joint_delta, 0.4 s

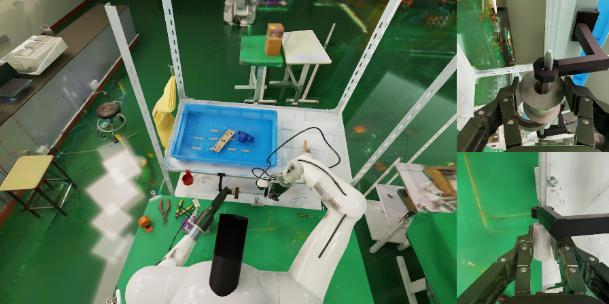R joints 142 -57 -110 70 -74 -73 38, 506 -225 217, 24 9 -97, 97 -7 23, 20. L joints -37 70 38 -62 -12 43 -4, 526 9 204, 83 -53 16, -17 3 99, 52. Camera -117 1 1281, 65 1 -76, 4 -100 3

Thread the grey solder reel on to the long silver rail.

R499498499501499502502512 L500500500500500501500517
